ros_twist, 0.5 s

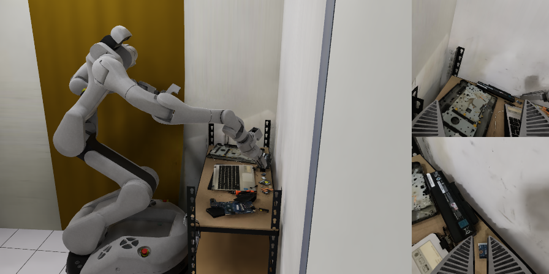R 692 17 55, 42 50 -76, 77 -64 1, 19. L 348 263 236, 93 -1 -38, 12 -94 32, 118. Camera 603 -1764 845, -10 93 -34, 99 11 0

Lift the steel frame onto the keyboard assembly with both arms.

right_twist: {linear: {x: -0.002, y: 0.000, z: -0.001}, angular: {x: 0.00, y: -0.01, z: 0.01}}
right_gripper: {position: 0.019}
left_twist: {linear: {x: 0.000, y: 0.000, z: 0.000}, angular: {x: 0.00, y: 0.00, z: 0.00}}
left_gripper: {position: 0.118}
